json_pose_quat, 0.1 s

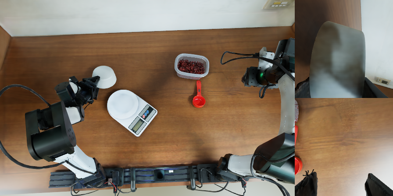R 325 -363 201, 37 -5 -93, -16 -99 -2, 45. L 411 267 72, 81 -43 -39, 34 -19 92, 51. Camera -15 51 864, 39 -1 -92, -4 -100 0
{"right": {"position": [0.325, -0.363, 0.201], "rotation": [0.007, 0.978, -0.081, 0.191], "gripper": 0.045}, "left": {"position": [0.411, 0.267, 0.072], "rotation": [0.470, 0.717, 0.427, 0.286], "gripper": 0.051}}

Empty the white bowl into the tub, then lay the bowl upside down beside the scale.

{"right": {"rotation": [0.007, 0.978, -0.081, 0.190], "gripper": 0.046}, "left": {"position": [0.402, 0.262, 0.066], "rotation": [0.475, 0.720, 0.428, 0.271], "gripper": 0.045}}
